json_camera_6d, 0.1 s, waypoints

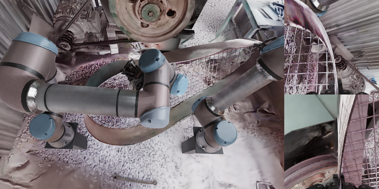R 685 -298 902, -83 -34 45, -3 83 56, 5. L -87 -111 710, -70 -26 67, -22 -80 -55, 7. Camera 1447, 2 -44 -90
{"right": {"position": [0.685, -0.298, 0.902], "rotation": [0.563, -0.451, 0.693, -0.030, 0.826, 0.562], "gripper": 0.005}, "left": {"position": [-0.087, -0.111, 0.710], "rotation": [-0.680, 0.534, -0.502, -0.223, -0.803, -0.553], "gripper": 0.007}}

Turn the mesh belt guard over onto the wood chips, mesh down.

{"right": {"position": [0.682, -0.295, 0.901], "rotation": [0.591, -0.423, 0.687, -0.012, 0.847, 0.531], "gripper": 0.000}, "left": {"position": [-0.100, -0.122, 0.728], "rotation": [-0.702, 0.518, -0.489, -0.242, -0.818, -0.521], "gripper": 0.000}}
